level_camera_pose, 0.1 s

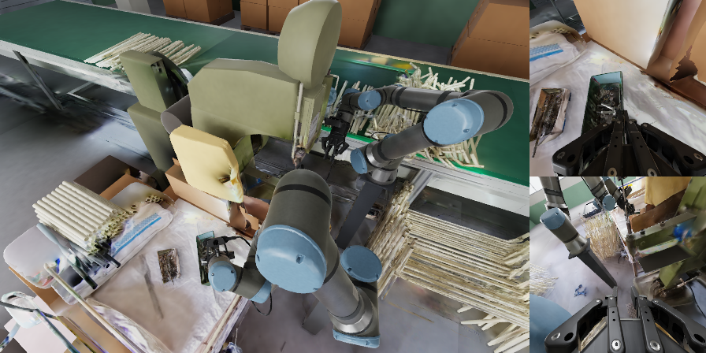R 299 788 788, -34 68 -65, -70 27 66, 29. L -197 936 387, -24 79 57, 96 10 26, 4. Camera 984, 0 76 65, 100 0 0
R575697447466568435430527566029 L451734347476579557596510526004

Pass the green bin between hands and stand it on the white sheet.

R575697447466568435430527566030 L451735347476579557596510527000
